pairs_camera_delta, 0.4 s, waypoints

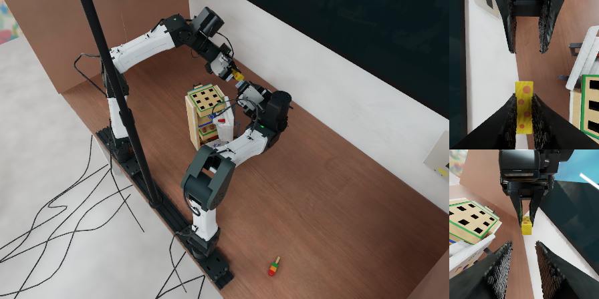R 74 -198 1037, -44 -70 56, 67 -67 -30, 36. L 36 -260 1075, 72 47 51, -66 68 31, 22. Camera 1070, 0 -59 -81

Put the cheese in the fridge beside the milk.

R: position x=-1 y=-1 z=-6 rotation rx=+0.8 ry=+0.6 rz=-0.4 grip=+1 | L: position x=+0 y=+5 z=-7 rotation rx=-0.9 ry=+1.6 rz=+1.3 grip=-22
